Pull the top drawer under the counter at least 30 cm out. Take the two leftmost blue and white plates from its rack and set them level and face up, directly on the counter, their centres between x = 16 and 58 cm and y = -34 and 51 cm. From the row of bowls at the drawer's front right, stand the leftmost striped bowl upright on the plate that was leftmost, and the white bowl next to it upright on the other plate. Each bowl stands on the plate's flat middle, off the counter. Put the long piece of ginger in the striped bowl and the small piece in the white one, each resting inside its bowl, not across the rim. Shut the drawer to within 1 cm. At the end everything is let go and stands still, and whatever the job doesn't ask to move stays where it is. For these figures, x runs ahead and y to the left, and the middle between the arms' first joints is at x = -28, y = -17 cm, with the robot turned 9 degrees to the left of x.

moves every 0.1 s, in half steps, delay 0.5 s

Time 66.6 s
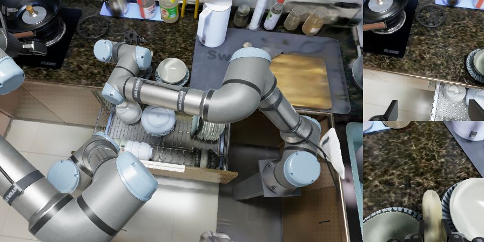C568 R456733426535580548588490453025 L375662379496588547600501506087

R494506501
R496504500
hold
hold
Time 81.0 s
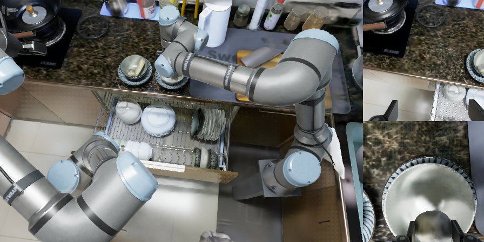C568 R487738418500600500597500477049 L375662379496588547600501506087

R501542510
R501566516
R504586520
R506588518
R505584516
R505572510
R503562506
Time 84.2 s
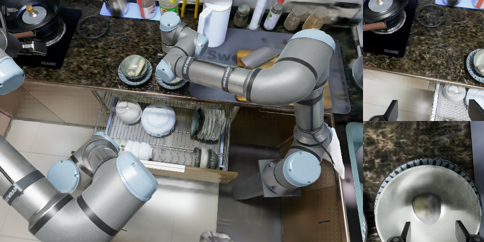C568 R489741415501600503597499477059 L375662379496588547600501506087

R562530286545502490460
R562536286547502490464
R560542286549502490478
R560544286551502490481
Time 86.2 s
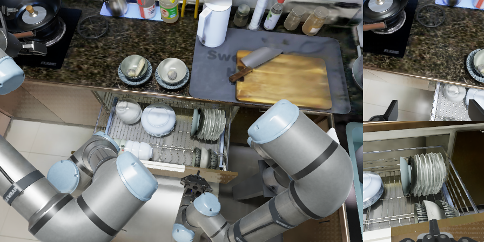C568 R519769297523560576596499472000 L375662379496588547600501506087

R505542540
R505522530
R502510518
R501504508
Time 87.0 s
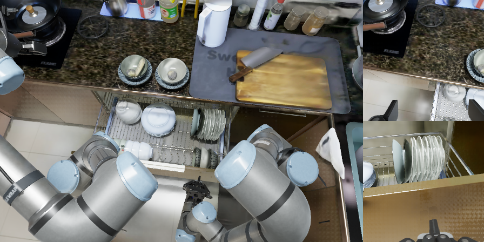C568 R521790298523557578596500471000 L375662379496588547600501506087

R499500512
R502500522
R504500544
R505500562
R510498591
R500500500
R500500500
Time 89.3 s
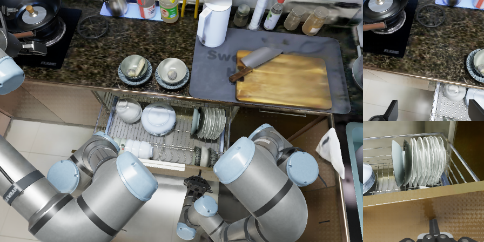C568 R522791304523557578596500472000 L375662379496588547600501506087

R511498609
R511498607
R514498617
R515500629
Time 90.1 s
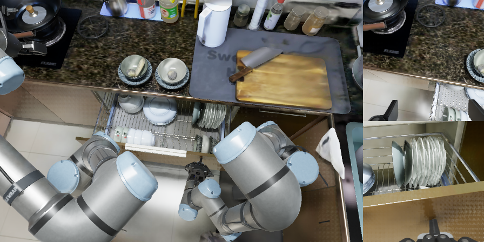C568 R524791323523558578596500472000 L375662379496588547600501506087

R523498671
R523498673
R523498671
R523498671
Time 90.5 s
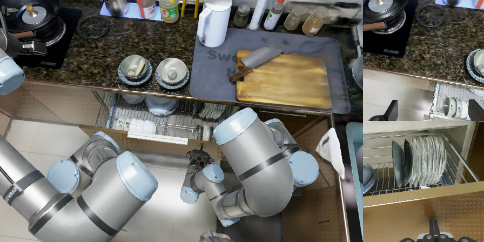C568 R526791341523558578596500472000 L375662379496588547600501506087

R522498659
R521498647
R516498617
R512500589
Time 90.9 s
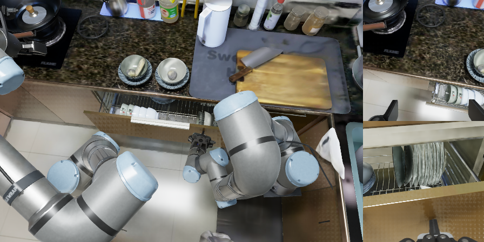C568 R528791361523558578596500472000 L375662379496588547600501506087

R510500567
R506500552
R504500544
R503500540
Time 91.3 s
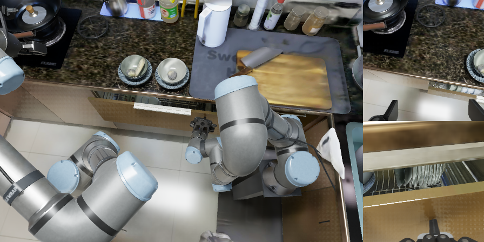C568 R531791379523558578596500472000 L375662379496588547600501506087

R503500530
R502500522
R501500512
R499500506
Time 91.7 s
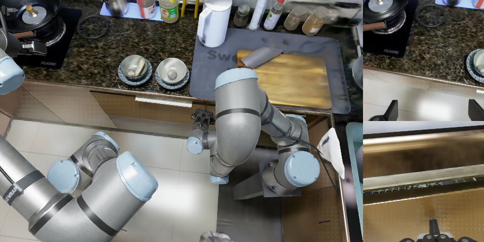C568 R532791387523558578596500472000 L375662379496588547600501506087

hold
hold
hold
R496494482
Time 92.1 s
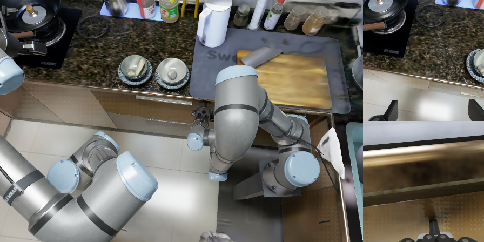C568 R532791391523558578596500472000 L375662379496588547600501506087

R495490464
R492476434500500500540
R490462411500500500540
R489448395500500500540
R488438387500500500540
R489442399500500500540
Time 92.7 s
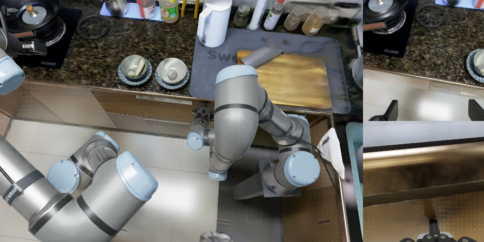C568 R532791391523557578596500472000 L375662379496588547600501506087

R493448414500500500540
R497464440500500500540
R499476462500500500540
R500486480500500500540
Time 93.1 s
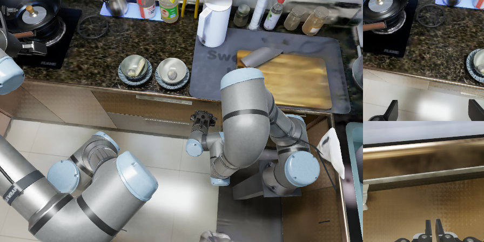C568 R530786380523558578596500472023 L375662379496588547600501506087

R501492490500500500530
R499496494500500500516
R500498498500500500508
hold
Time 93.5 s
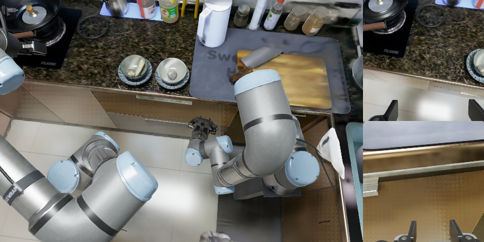C568 R529780370523557578596499472057 L375662379496588547600501506087

hold
hold
hold
hold
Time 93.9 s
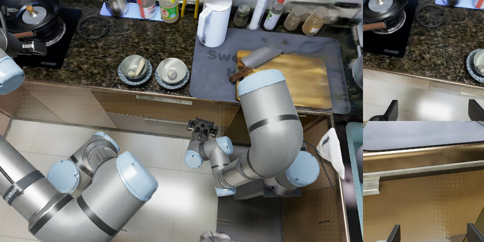C568 R529780369524557578596499472085 L375662379496588547600501506087

hold
hold
hold
hold
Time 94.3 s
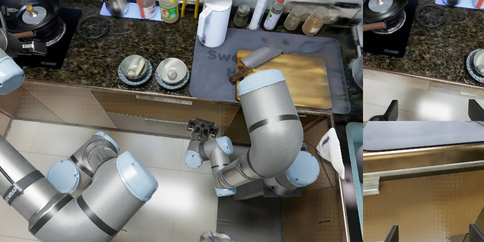C568 R530780369524557578596499472087 L375662379496588547600501506087

hold
hold
hold
hold
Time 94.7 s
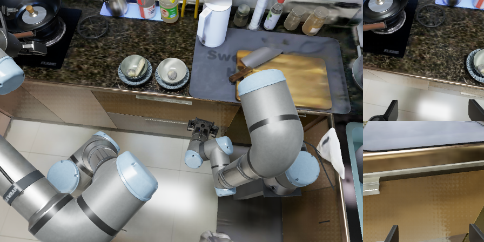C568 R529779369524557578596499472087 L375662379496588547600501506087

hold
hold
hold
hold
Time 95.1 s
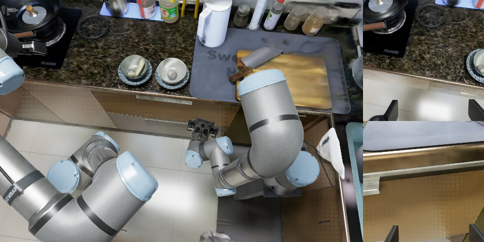C568 R529779369523557578596499472087 L375662379496588547600501506087

done
